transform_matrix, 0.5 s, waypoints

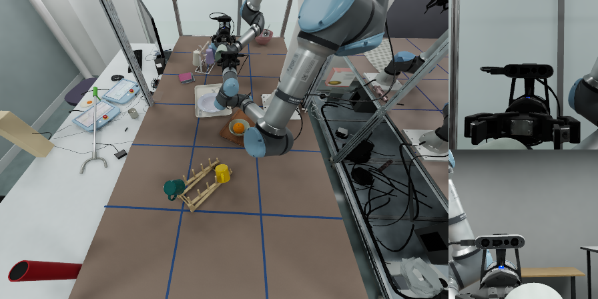R 425 -103 404, 1 100 5, 100 -1 0, 87. L 396 3 383, 8 -100 0, -100 -8 0, 6. Camera 377 1048 914, 2 -57 -82, -100 -3 -1
right matrix: -0.002 1.000 0.014 0.425 -0.048 -0.014 0.999 -0.103 0.999 0.001 0.048 0.404; gripper: 0.087
left matrix: 0.002 -0.997 0.080 0.396 0.001 -0.080 -0.997 0.003 1.000 0.002 0.001 0.383; gripper: 0.006

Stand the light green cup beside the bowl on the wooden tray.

right matrix: -0.002 1.000 0.015 0.424 -0.049 -0.015 0.999 -0.142 0.999 0.002 0.049 0.432; gripper: 0.048
left matrix: 0.002 -0.997 0.079 0.395 0.002 -0.079 -0.997 0.002 1.000 0.002 0.002 0.384; gripper: 0.000
